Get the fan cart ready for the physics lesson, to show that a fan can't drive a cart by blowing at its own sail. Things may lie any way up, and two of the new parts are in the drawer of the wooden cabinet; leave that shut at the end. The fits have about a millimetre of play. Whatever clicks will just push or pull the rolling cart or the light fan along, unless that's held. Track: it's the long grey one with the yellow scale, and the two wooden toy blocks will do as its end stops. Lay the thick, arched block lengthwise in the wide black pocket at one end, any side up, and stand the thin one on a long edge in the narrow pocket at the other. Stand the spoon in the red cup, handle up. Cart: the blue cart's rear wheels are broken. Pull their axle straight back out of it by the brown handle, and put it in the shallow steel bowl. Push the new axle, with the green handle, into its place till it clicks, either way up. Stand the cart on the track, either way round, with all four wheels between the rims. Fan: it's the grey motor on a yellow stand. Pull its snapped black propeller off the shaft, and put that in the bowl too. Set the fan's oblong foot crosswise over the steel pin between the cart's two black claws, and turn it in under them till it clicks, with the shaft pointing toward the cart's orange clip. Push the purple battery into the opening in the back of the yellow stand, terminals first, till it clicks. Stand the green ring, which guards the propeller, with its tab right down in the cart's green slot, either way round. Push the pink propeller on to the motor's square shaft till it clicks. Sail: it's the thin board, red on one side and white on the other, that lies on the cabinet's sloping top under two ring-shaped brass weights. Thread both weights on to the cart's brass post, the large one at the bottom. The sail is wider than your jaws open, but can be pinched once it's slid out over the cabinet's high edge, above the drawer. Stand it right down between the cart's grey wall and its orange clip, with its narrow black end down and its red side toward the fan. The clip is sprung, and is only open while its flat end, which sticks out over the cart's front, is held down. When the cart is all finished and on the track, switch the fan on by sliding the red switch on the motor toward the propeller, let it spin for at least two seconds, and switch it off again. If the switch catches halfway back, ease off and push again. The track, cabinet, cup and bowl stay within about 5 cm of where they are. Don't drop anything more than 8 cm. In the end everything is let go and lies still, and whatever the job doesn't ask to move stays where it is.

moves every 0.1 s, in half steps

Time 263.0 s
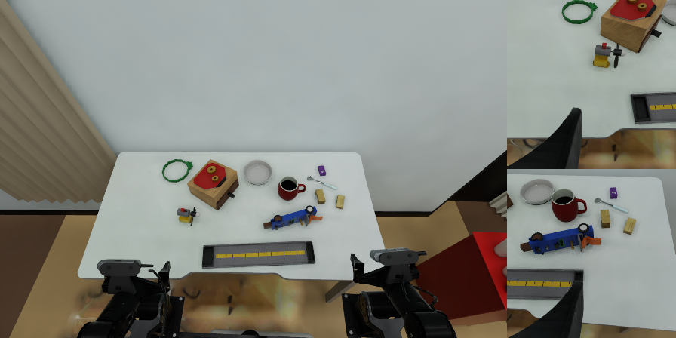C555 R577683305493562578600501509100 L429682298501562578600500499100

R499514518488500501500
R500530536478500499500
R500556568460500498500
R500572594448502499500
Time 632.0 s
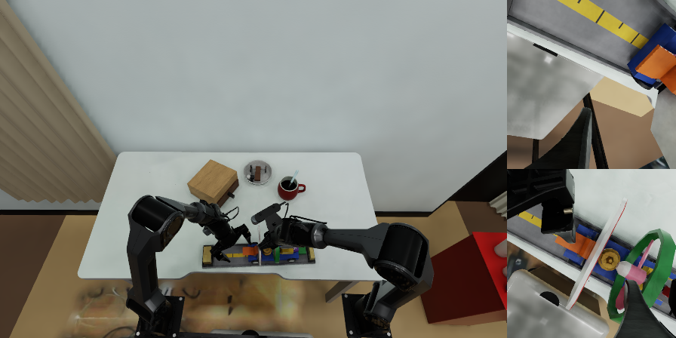C555 R515718330483594528583498556027 L484740325534593484582479553088

R530486504500448502500 L467494478561580518500
R530490504500448502500 L471496484559582516500
R528492504502448502500 L475498489559582514500
R526498504502448502500 L482502495557584511500
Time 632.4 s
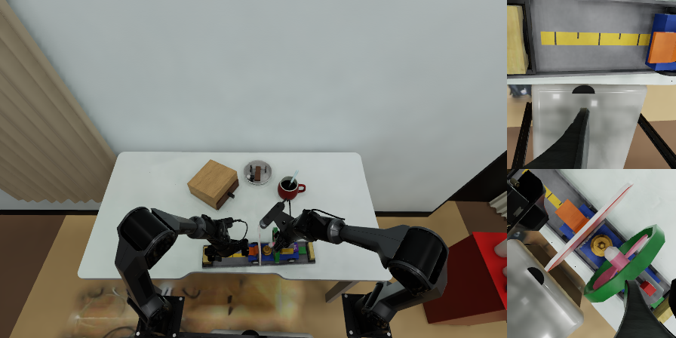C555 R521717330476595521563499577027 L480739321522597501597478503090

R524500507502448502500 L488504499557586509500
R522508507502448502500 L496508504555588507500
R522512505502450504500 L502510508552588505500
R520518505502450504500 L511514513548588501500
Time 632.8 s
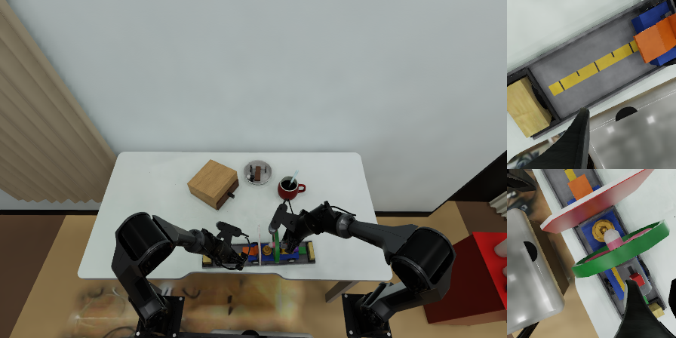C555 R525719330471595512538500593027 L479740321523596518587488452090

R520524505502450502500 L517520517544586497500
R518528505502450502500 L523528517536580494500
R520532503500450500500 L525532517529574490500
R518528501498458500500 L525532519523564485500
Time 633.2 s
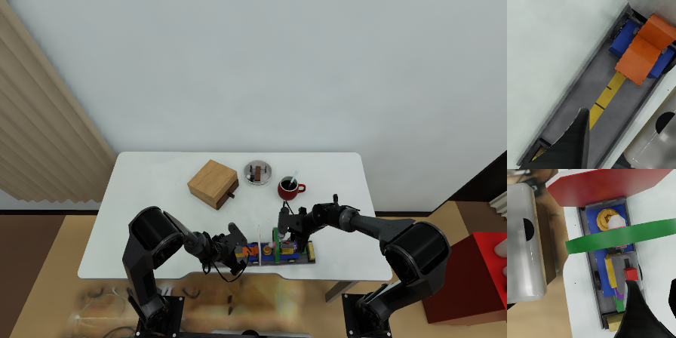C555 R528723332467594506511498599027 L483744324535591523557499418090

R516524499498464500500 L525532517521560481500
R510516499498474500500 L527530514515554475500
R504510500498482502500 L529530514512550471500
R500506500498492502500 L531526518510542467500
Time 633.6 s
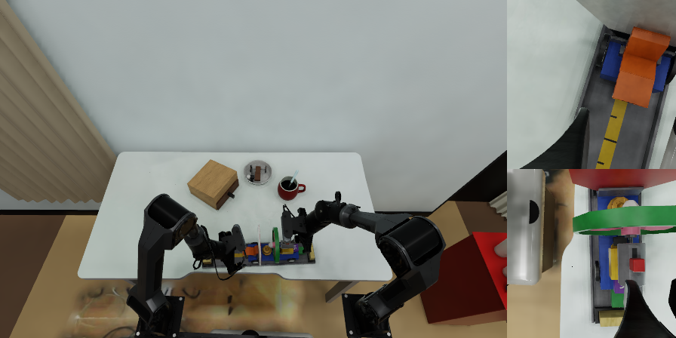C555 R531725331467594501496498600027 L486750326551584517530500405090

L533522520510540465500
L529516516508534463500
L525512513506530464500
L518506507506526466500
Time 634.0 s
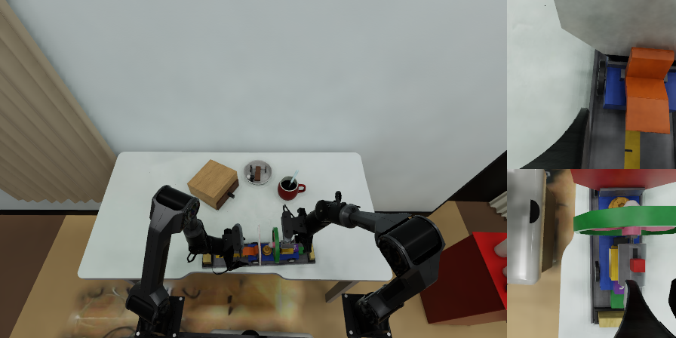C555 R531726331467594500495498600027 L490754329566575509514500401090

L514502503504522466500
L510498501503514476500
L508496500501506486500
L506494500502502492500
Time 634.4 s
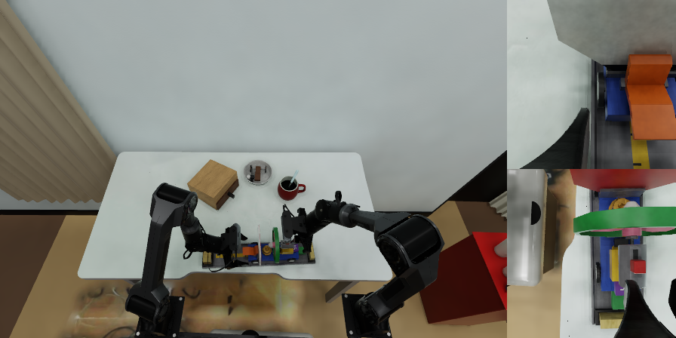C555 R530726331466594500495499600027 L491754330575566504505500400090

L504496500502500494500
L504496500502500494500
L504496500500500494500
L504496500500500494500
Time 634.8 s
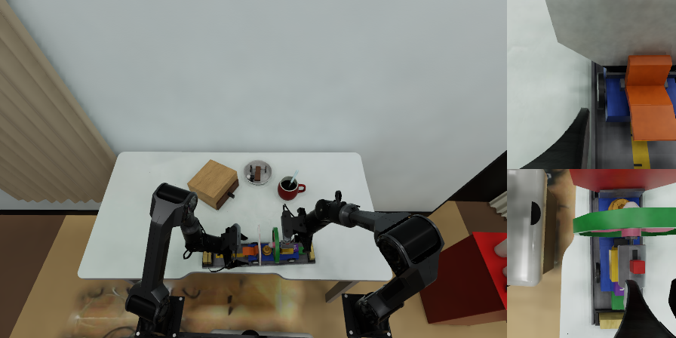C555 R530726331466594500495499600027 L491754330575566504504501400090

L504496500500498494500
L504496500500498494500
L504496500500498494500
L502496500500498494500
L502498500500498494500
hold
L504498498
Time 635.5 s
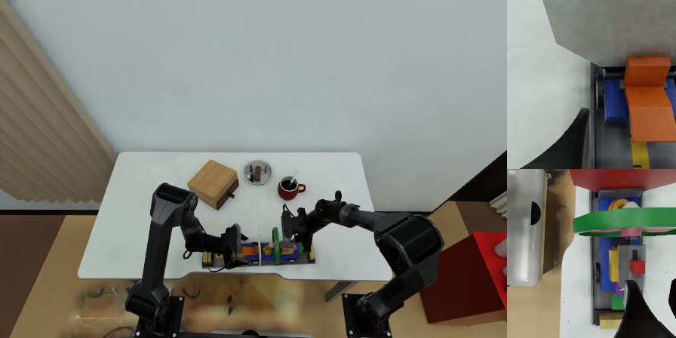C555 R530726331466594500495499600027 L491754329575566503504501400090

L504496500
L502496500
L502496500
L502496500
L504496500
L502496500
L502496500
L502496500
L504496500
L502496500
hold
